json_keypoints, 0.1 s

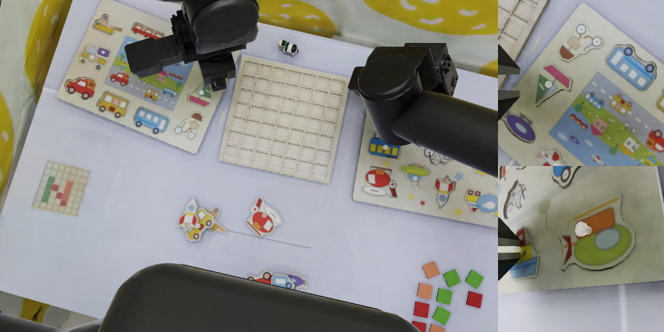R 449 -280 30, -6 -59 -81, 100 -9 -1, 7. L 405 152 73, -3 3 -100, 85 52 -1, 17. Camera 149 20 821, 15 4 -99, 26 -97 0
{"right": {"points": [456.5, -209.5, 126.7, 435.5, -279.0, 30.2, 462.2, -281.4, 29.9]}, "left": {"points": [408.3, 147.6, 192.8, 420.2, 161.2, 72.7, 388.8, 142.0, 73.1]}}

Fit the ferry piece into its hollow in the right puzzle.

{"right": {"points": [454.0, -216.9, 128.1, 437.5, -282.3, 28.3, 457.5, -284.1, 28.2]}, "left": {"points": [408.2, 147.5, 192.7, 420.4, 161.3, 72.7, 388.5, 141.9, 73.0]}}
